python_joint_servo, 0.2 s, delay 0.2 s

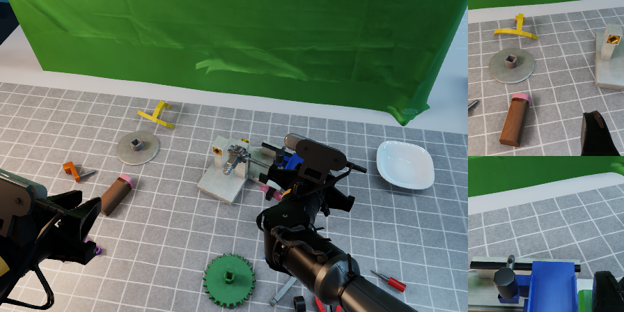R joints 41 109 -75 -75 50 110, 447 -107 145, 83 -29 -47, -32 -95 2, 11. L joints -11 45 -41 -1 30 -1, 270 236 243, 84 -18 -52, -21 -98 0, 27. Camera 93 -7 661, 57 9 -82, 16 -99 0
right.servo_j([0.711, 1.902, -1.312, -1.309, 0.874, 1.917])
right.gripper.move(0.011)
left.servo_j([-0.200, 0.794, -0.712, -0.015, 0.530, -0.014])
left.gripper.move(0.027)

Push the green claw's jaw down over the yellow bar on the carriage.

right.servo_j([0.714, 1.892, -1.306, -1.252, 0.867, 1.881])
right.gripper.move(0.000)
left.servo_j([-0.199, 0.792, -0.708, 0.016, 0.559, -0.027])
left.gripper.move(0.026)
